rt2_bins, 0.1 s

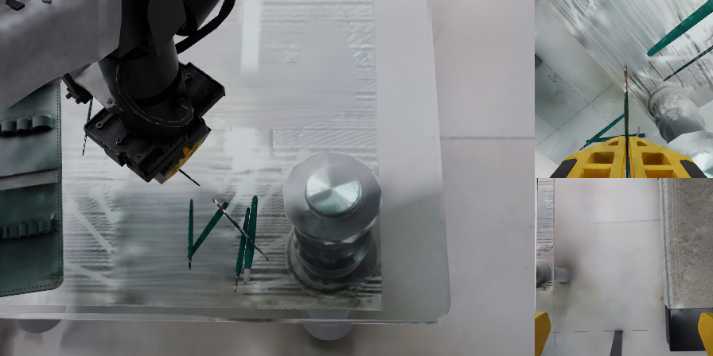R 279 -357 306, 49 0 -87, -3 -100 -1, 94. L 326 136 67, -1 1 -100, 78 -63 -2, 1. Camera -5 1 696, 44 7 -89, 3 -100 -6

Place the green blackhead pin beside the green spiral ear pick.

0 128 128 128 128 128 128 0 141 120 124 128 128 91 255
